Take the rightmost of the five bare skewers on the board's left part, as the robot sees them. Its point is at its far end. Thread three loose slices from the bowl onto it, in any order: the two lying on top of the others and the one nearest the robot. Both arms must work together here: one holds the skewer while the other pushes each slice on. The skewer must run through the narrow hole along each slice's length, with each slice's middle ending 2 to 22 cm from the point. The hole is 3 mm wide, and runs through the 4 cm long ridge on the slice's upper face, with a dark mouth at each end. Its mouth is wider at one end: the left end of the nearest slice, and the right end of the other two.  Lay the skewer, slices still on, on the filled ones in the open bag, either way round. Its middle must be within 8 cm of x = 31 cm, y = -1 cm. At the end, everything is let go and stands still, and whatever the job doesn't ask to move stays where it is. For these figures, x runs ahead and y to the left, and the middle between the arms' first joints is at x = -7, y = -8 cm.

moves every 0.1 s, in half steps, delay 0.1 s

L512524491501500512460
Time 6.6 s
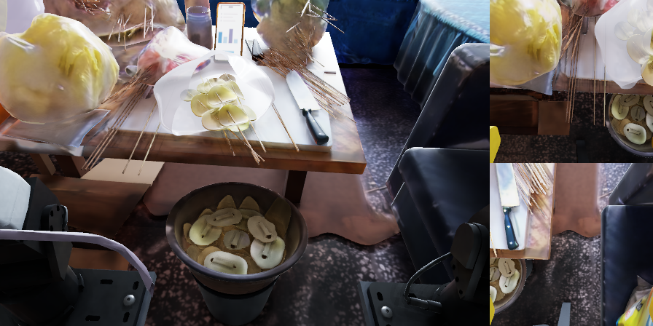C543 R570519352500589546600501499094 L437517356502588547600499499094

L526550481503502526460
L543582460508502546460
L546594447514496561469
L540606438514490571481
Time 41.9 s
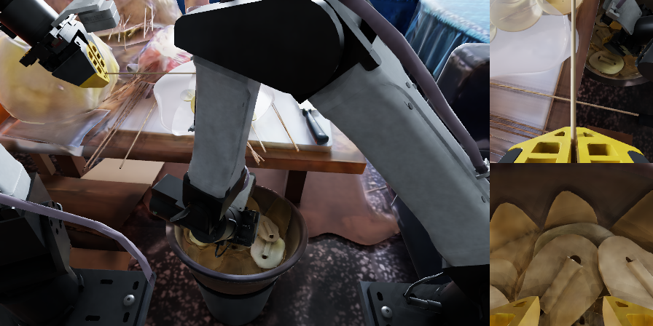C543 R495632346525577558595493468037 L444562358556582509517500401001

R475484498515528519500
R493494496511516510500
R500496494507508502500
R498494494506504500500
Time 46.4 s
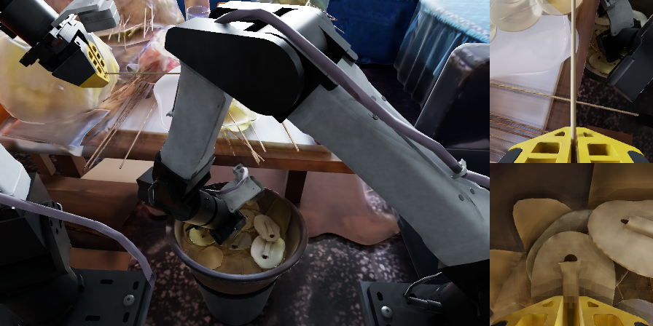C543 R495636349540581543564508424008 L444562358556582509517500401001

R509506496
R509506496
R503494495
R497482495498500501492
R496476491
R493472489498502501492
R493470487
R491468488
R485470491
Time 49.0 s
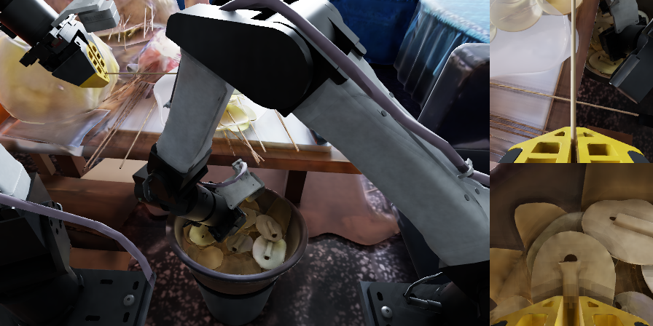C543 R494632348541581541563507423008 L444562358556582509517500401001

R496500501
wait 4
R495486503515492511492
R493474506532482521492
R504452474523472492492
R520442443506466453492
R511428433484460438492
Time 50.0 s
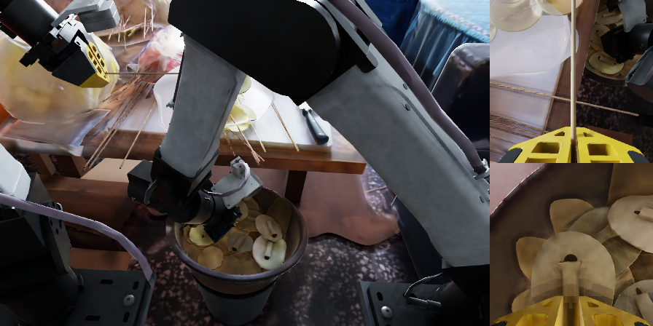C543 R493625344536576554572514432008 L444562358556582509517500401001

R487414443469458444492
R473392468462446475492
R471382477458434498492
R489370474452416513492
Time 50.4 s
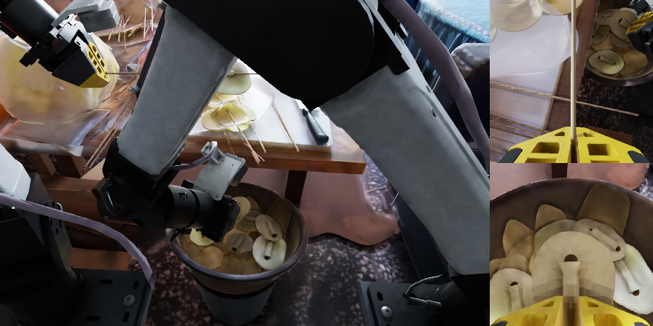C543 R490610337540575553585491449008 L444562358556582509517500401001

R506372469446402514492
R519386468445392512492
R523398476449388511492
R532432481462384504492
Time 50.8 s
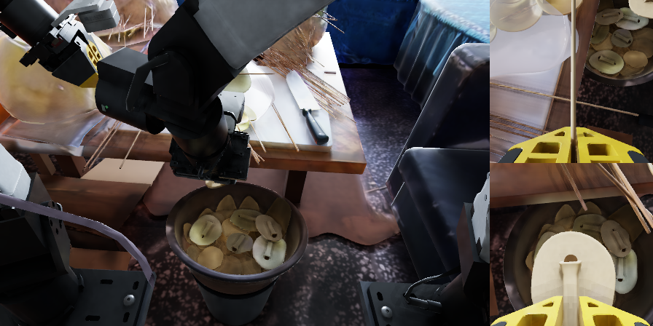C543 R488582335503588547600501492008 L444562358556582509517500401001

R539460482473380499492
R555494490490378492492
R562510500502378493492
R568520509514376492492
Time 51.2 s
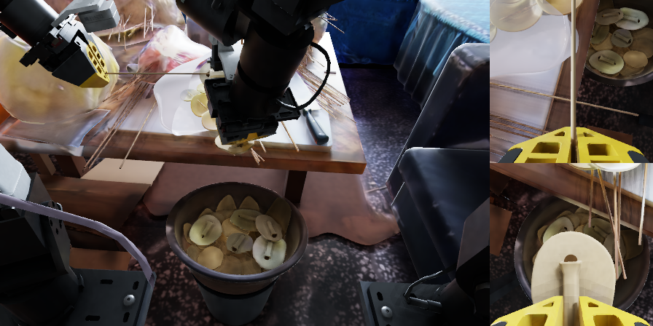C543 R497570337476591535588505547008 L444562358556582509517500401001

R571524512523372494492
R574530514525368493492
R573534512526362495492
R568532513527358501492
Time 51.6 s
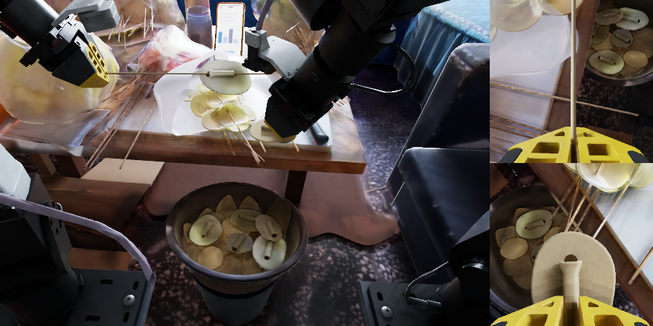C543 R511570344465588532558494581008 L444562358556582509517500401001

R565530512527354507492
R551502536531368517492
R536458575541380531492
R505428590545416538492
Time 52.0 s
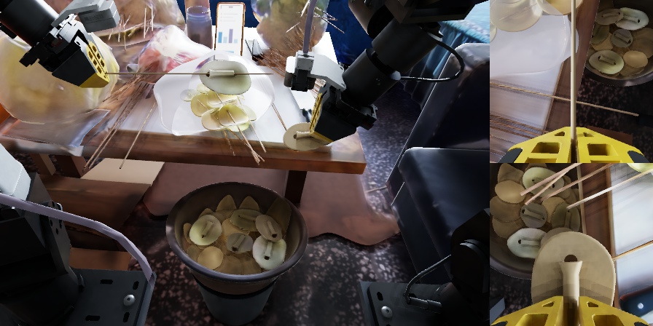C543 R527572350452587511501488599008 L444562358556582509517500401001

R479428578541450537492
R470456537520474530492
R478482512504486522492
R486502502496492516492
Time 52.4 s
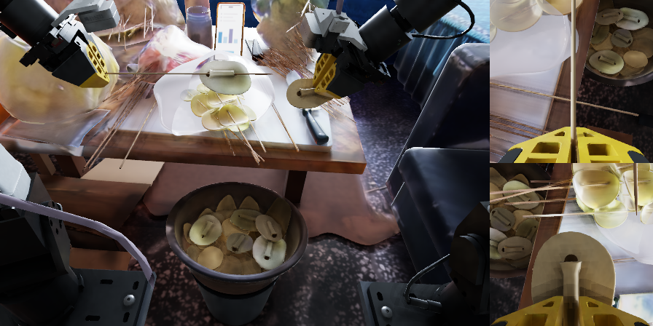C543 R525563360441579516484468594008 L444562358556582509517500401001

R490506503495496514492
R492506502493498512492
R494508500493498512492
R494504502494498510492
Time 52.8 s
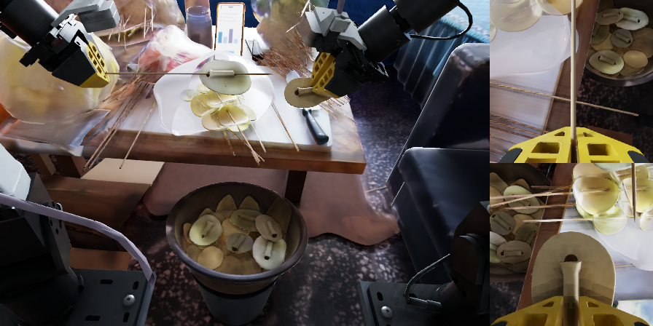C543 R524563360439578515484470594008 L444562358556582509517500401001

R494500502498498507492
R496498501
hold
hold
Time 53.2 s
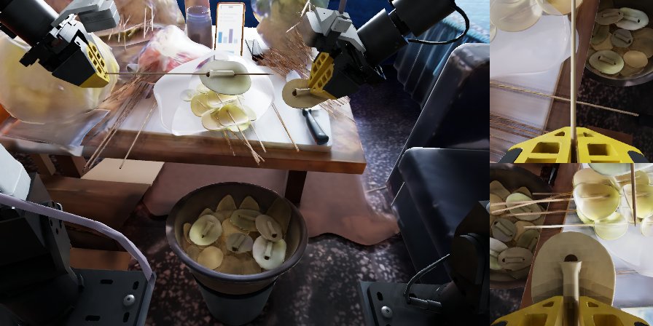C543 R524563360436576513484470594008 L444562358556582509517500401001

hold
hold
R498516515499500502492
R494530531497500505492
R486522543
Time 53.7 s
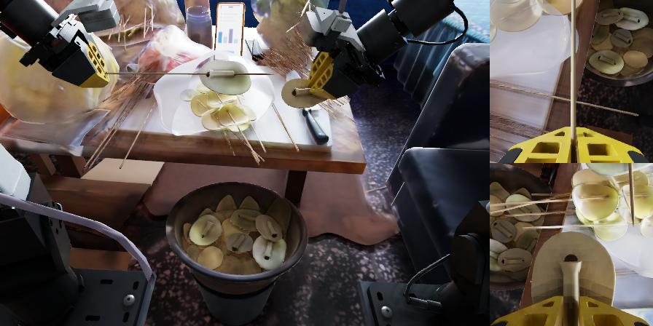C543 R523565362435575512484471594008 L444562358556582509517500401001

R477504547502500506492
R476476543507500504492
R475464531505500503492
R481474515
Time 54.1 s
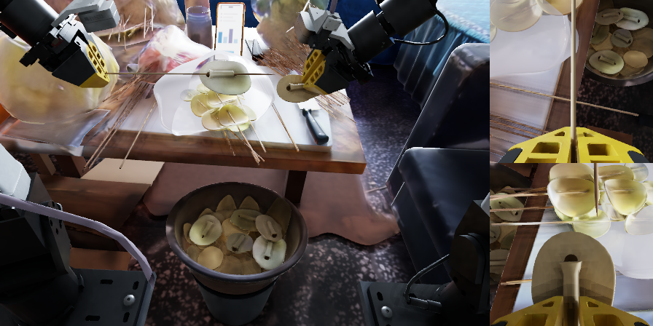C543 R522565369434574514485469594008 L444562358556582509517500401001

R482488503
R488502493
R488504493
R488502493
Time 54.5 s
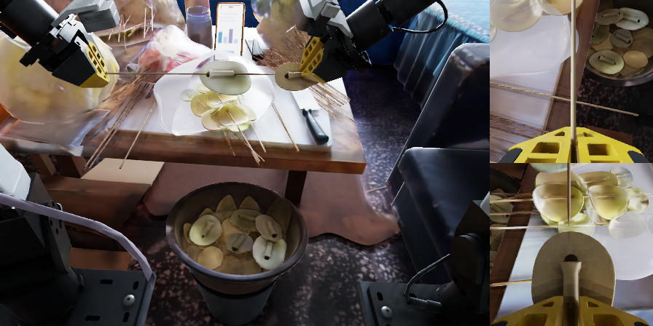C543 R521562371434573516485467593008 L444562358556582509517500401001

R488502493
R491502496
R495502497
hold
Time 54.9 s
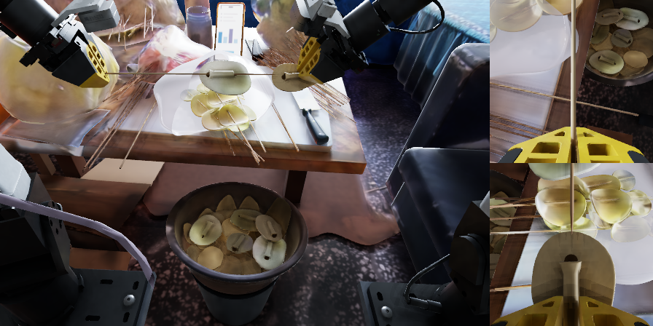C543 R520562370434573514485468594008 L444562358556582509517500401001

hold
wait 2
R498500499501500502492
R493498498
R492492494
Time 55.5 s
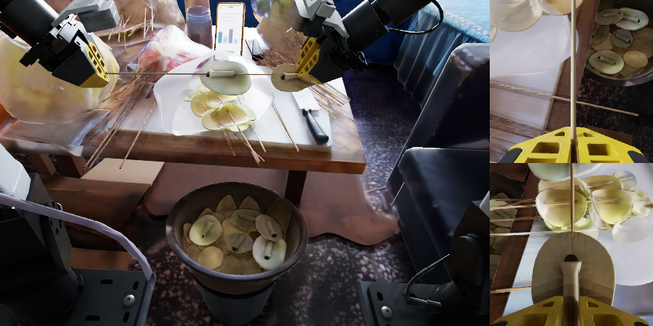C543 R520562370433573514485469594008 L444562358556582509517500401001

R492484494
R497482495
R498480501
R499480502505502503492
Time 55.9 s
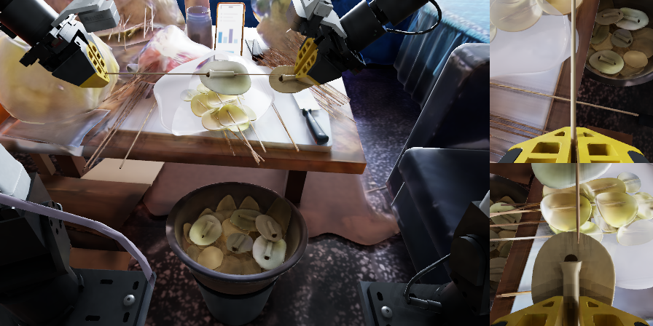C543 R519562369433574512485471595008 L444562358556582509517500401001

R499480504505502503492
R498482501
R498482501505500503492
R498482501507500502492
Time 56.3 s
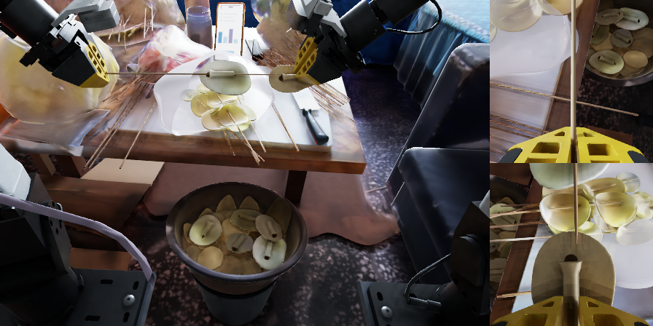C543 R519562369433574512486471595008 L444562358556582509517500401001

R498482501507500502492
R498486501
R498492501
hold
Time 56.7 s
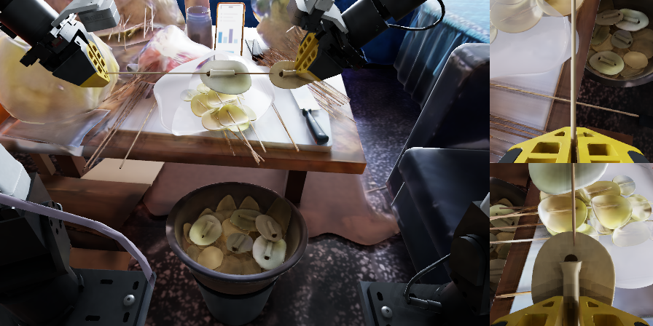C543 R519560369433573514486470594008 L444562358556582510517500401001

hold
hold
hold
hold
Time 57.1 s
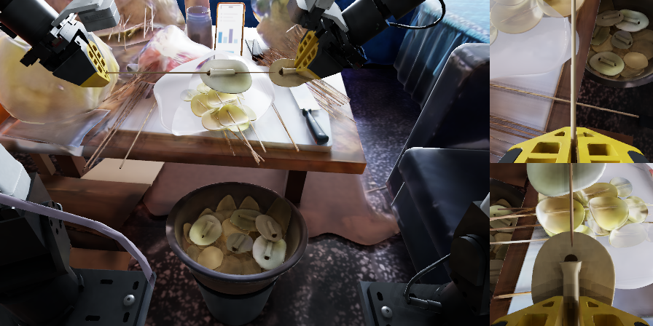C543 R519560370433573515487469594008 L444561358556582510517500401001

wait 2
R495502497498500501509
R491502496
R482502496
R478502495498498501500
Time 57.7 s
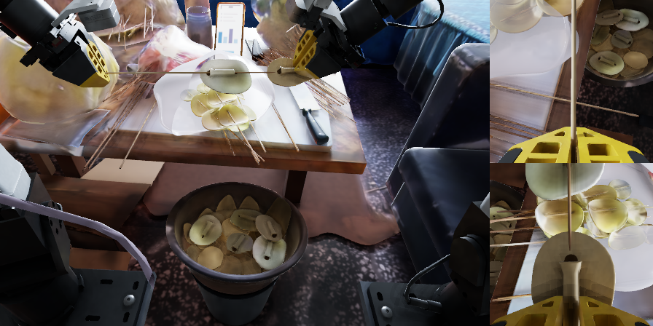C543 R517559370432572515486468594009 L444562358556582509517500401001

R471504493
R467504492498496501500
R456506489
R449508488496498501500
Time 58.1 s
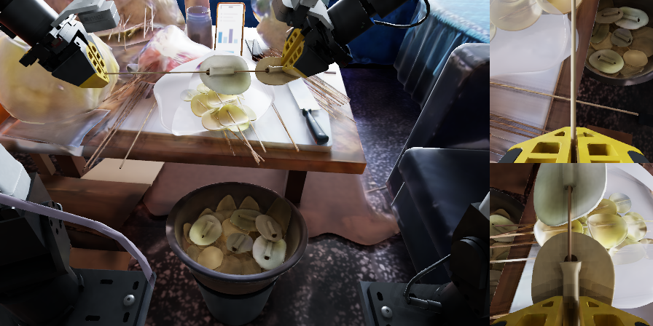C543 R511558369431571513484466593009 L444562358555583509517500401001

R436512486
R429516481493502498500
R420518478491504496500
R416518479491506496500 L504498501
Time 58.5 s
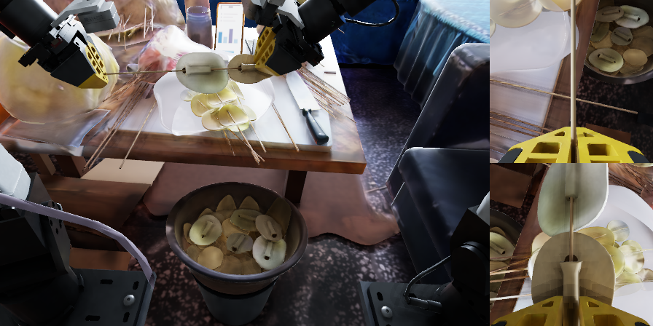C543 R498557367429569513482464591009 L443562358555583509518499402001

R431520483488506495500 L505498503
R453524487488508495500 L504498501
R477526500490508494500 L505498503
R488526503492506494500 L505498503
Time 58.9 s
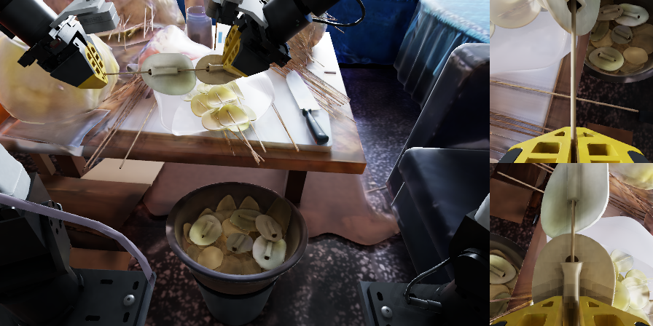C543 R488556364429569513483465592009 L443562358555583509516500401001

R500528506492504494500 L504498501
R500528506494504493500 L502498501
R500528506494502493500 L502500501
R500528506494502493500
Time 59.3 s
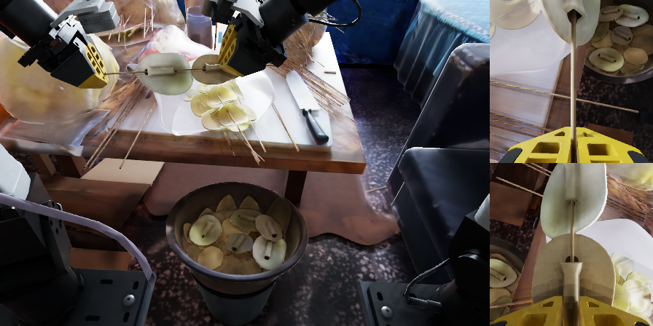C543 R487556364429569513484466593009 L443562358555583509516500401001

R502524506496502493500
R503518503497502495500 L504498501
R503512503 L505498503
R502510501 L505498503
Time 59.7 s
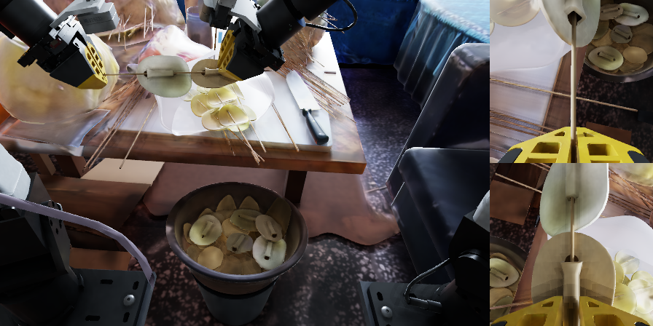C543 R487559364430570512484468593009 L443562358554584509517499401001

R502506501 L505498503
R504504501 L505498503
L504498501
hold
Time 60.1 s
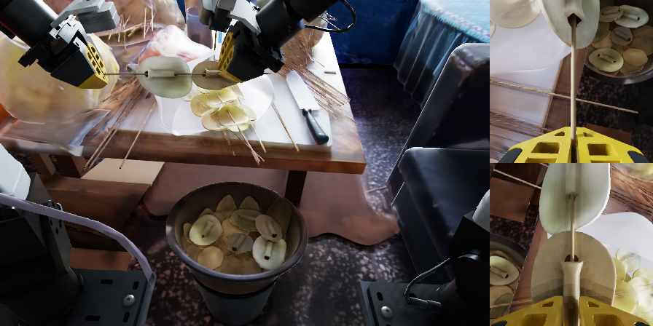C543 R487559365431571512484468593009 L443562358555583509517500401001

hold
hold
R500500500500500500529
R500500500500500500529
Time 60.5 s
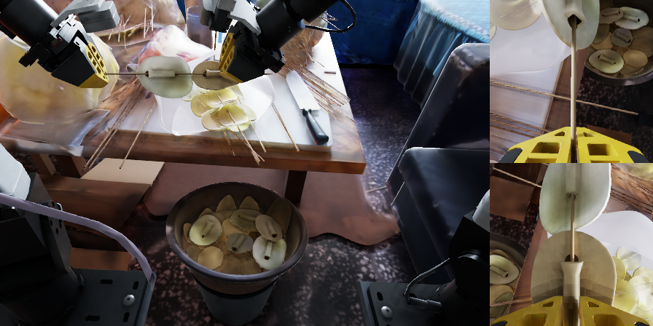C543 R487560365431571512484468594016 L444562358556582510517500401001

R500498500500500500515 L498502499
R500496500 L495504495
R498496501 L493504496
R498494501 L493504496
R501468498502500501500 L493504498
R502440493505500503500 L493504498
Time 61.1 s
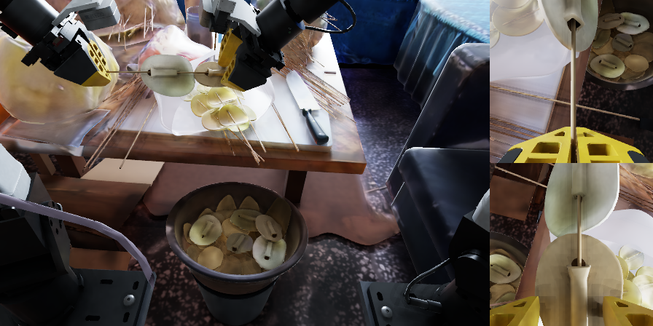C543 R488560364432573511483471594037 L445561359557581510517500401001

R502410493507500504500 L495504497
R502386491512500507500 L495504497
R516388450511522512500 L495504497
R532406407508544514500 L495504497
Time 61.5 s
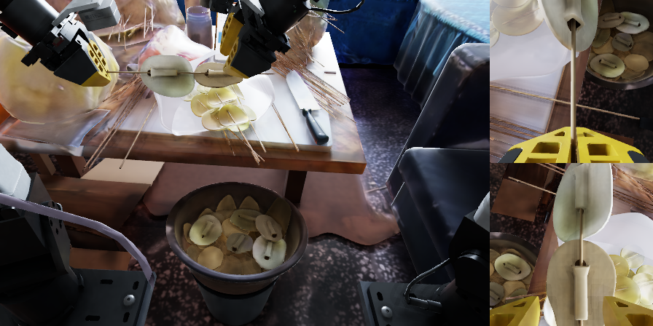C543 R489549361432572512485470594037 L444561359557582510517500401001

R550450367496570516500 L495502497
R563492360486588516500 L498502499
R570546395476608519500
R574578435472626520500
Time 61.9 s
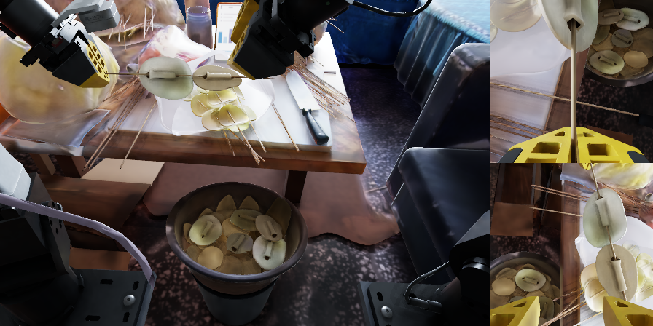C543 R494542335432565534517469594037 L444562358556583509517500401001

R574616483472638518500
R577638511473644515500
R584636528479648516500
R586626527487650520500
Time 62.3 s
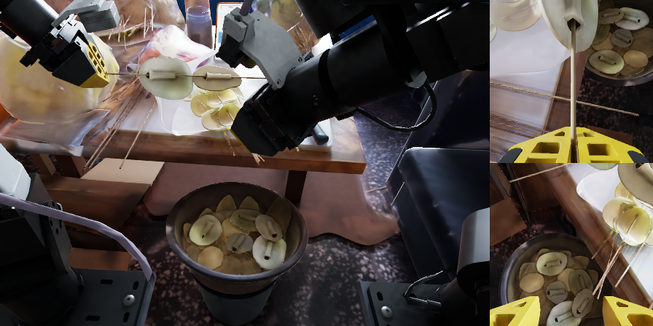C543 R500564329458572556568484572037 L444562358556583509517500401001

R580618529496648524500
R575618528501646529500
R566628532506640531500
R554634533509632535500
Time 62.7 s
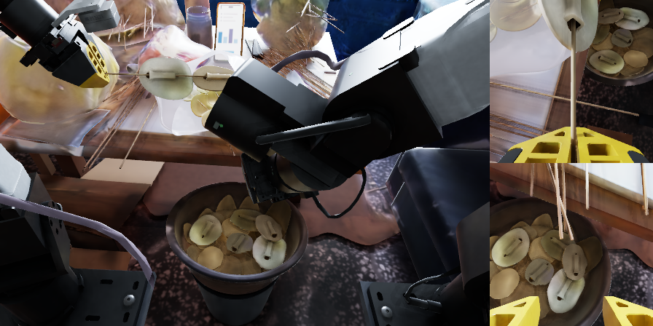C543 R509585331496576565597487521037 L444562358556583509517500401001

R535628538512618536500
R514618546514604538500
R503616553512592532500
R501620551508582523500
